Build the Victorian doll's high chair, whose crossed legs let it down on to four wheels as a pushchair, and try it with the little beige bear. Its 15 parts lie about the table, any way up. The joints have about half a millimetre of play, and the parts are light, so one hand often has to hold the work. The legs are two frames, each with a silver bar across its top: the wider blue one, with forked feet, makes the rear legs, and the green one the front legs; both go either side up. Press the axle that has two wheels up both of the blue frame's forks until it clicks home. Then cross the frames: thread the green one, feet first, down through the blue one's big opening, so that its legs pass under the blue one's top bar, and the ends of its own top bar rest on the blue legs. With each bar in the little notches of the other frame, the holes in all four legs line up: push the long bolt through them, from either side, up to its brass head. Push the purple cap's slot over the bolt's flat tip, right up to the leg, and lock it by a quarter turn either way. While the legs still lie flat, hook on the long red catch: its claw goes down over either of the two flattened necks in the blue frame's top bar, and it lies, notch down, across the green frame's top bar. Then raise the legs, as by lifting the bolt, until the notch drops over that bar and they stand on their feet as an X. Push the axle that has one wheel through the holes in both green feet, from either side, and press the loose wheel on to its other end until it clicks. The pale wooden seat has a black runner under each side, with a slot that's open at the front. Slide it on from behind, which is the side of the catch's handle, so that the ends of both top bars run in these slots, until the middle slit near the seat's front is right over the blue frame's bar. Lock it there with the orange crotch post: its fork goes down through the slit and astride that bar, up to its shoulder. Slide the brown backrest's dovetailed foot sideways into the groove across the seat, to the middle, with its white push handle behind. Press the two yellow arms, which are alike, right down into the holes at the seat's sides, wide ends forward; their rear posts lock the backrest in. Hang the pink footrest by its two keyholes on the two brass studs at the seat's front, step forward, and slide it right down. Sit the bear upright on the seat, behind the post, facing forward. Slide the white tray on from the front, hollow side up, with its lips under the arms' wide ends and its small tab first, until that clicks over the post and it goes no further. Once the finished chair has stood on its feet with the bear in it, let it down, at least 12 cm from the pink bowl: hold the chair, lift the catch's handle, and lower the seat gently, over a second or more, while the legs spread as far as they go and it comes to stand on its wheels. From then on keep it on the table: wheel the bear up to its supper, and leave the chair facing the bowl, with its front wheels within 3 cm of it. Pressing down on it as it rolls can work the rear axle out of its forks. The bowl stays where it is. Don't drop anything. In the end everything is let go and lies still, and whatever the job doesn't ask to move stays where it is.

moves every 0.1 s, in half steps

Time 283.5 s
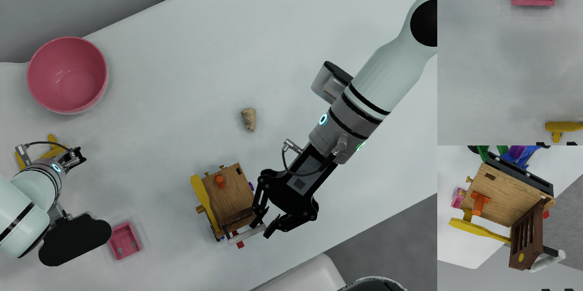C576 R513674264448560439581511443015e605614297 L433710296487591539410506457023e423606223

L461522510504496505500
L450528515506496505500
L437534513505496507500
L459524506502498505500
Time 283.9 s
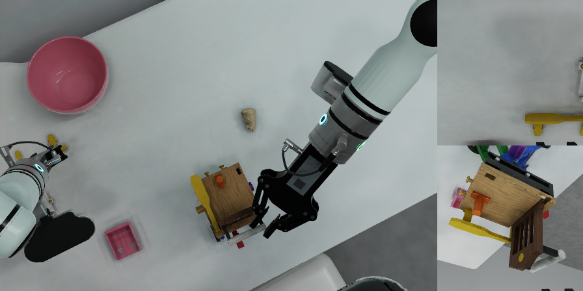C576 R513674264448560439581511443015e605614297 L425714298484589542411504455023e424610221

L470520507502496505500
L472520511504496505500e507528495
L472520506503498504500e508528493
L478516504501498503500
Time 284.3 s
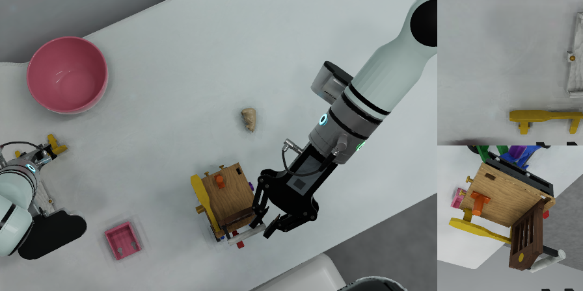C576 R513674264448560439581511443015e605614297 L418719299479588543411502454023e425615221

L482512504503496504500
L487510504
L489510504
L487508504
